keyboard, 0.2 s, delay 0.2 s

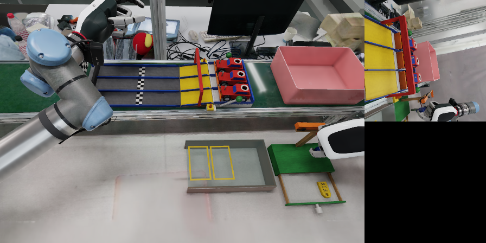R 560 639 299, 36 92 14, -93 37 -4, 65, tips -19 101 199, -15 179 200, -17 126 121, -38 126 106, -58 118 91. L -112 357 622, 98 -15 12, -12 0 99, 53, tips 6 102 197, 2 169 198, 8 123 121, 30 123 107, 51 116 93. Camera 823, 4 85 52, 100 -5 0

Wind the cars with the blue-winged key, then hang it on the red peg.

R> w1 i1 x46 L> z6
